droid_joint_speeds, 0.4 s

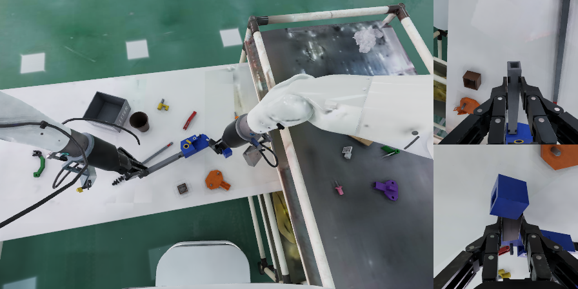R joints 95 -69 -103 74 -108 -45 -79, 378 -42 77, 10 29 -95, -75 65 12, 23. L joints -77 44 72 -69 88 61 138, 283 205 86, -6 -38 -92, 84 48 -25, 16. Camera 138 0 809, 32 -6 -95, -2 -100 5

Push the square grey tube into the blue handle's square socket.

[0.00, 0.00, 0.00, 0.00, 0.00, 0.00, 0.00, 1.00, -0.03, 0.06, 0.01, 0.01, 0.03, 0.00, -0.06, 1.00]
